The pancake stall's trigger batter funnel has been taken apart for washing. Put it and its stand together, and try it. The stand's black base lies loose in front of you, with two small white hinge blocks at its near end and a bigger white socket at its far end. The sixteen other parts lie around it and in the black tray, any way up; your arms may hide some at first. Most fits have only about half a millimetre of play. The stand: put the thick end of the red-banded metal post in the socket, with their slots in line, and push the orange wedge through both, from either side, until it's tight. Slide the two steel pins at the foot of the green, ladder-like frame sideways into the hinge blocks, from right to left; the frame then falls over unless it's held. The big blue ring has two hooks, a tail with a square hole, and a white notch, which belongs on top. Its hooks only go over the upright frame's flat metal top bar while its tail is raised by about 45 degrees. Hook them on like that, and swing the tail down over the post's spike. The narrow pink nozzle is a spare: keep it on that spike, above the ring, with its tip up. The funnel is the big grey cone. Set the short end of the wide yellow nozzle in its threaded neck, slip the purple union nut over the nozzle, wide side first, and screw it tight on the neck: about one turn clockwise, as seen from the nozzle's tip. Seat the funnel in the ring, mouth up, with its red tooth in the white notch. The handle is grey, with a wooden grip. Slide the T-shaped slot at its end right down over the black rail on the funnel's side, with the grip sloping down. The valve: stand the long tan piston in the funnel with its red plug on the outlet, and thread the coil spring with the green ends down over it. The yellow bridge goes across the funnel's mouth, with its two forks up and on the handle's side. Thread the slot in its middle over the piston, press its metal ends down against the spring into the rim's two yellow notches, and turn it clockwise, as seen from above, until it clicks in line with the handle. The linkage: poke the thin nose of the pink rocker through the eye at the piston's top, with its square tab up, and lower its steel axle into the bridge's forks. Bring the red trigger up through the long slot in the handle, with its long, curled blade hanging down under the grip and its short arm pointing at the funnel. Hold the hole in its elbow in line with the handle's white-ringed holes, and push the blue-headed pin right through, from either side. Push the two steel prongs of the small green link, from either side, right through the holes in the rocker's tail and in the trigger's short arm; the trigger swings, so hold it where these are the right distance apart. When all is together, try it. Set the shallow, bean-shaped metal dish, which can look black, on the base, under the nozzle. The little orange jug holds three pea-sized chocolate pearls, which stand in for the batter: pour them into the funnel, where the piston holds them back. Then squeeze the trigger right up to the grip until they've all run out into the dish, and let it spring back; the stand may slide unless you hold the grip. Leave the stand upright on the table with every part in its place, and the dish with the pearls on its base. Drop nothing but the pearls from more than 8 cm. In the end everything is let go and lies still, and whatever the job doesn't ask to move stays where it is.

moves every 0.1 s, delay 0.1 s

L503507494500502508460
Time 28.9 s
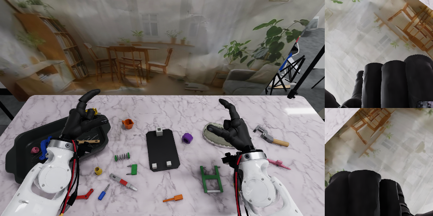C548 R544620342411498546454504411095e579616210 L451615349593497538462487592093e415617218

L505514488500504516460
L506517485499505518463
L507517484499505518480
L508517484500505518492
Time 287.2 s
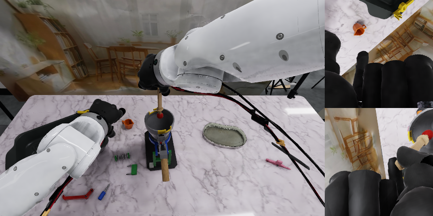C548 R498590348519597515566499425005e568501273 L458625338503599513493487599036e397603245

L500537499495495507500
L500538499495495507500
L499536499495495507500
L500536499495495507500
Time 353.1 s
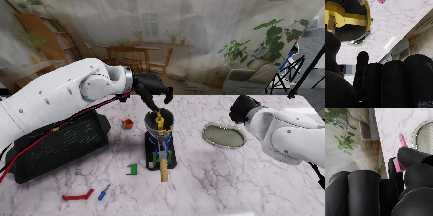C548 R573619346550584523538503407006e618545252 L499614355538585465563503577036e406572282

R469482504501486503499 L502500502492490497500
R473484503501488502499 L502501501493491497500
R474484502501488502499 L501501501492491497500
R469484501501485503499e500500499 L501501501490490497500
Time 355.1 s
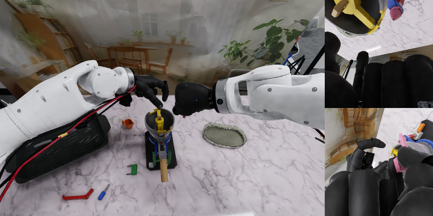C548 R516602341504590543597506477006e609537266 L500614358565565460527529592037e407575282

R481507496498490500499
R479511495498488499499
R478512492497488499499
R489506497499494499499
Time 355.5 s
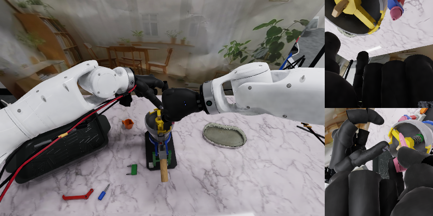C548 R507605338498592540600506493006e604537272 L500614358565565460528529592037e407575282

R491505499499496499499
R489506497499495500499
R489506497499494500499e493506508
R492505498499495500499
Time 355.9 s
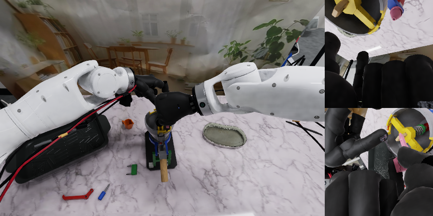C548 R503608336496592538600505500006e601537276 L500614358565565460528529592037e407575282

R493504499499496500499
R494504499500497499499
R494503499500497499499
R493503498499497500499
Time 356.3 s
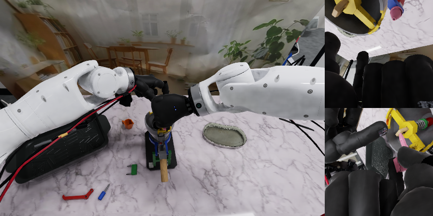C548 R501609336494593536600505505006e599539278 L500614358565565460528529592037e407575282

R494503498499497500499
R497502499
hold
hold
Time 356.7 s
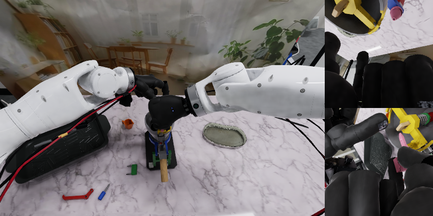C548 R499610335493593535600505507006e597539279 L500614358565565460528529592037e407575282

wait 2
R500503500
R500506501500498500500
R500508501
R501509501
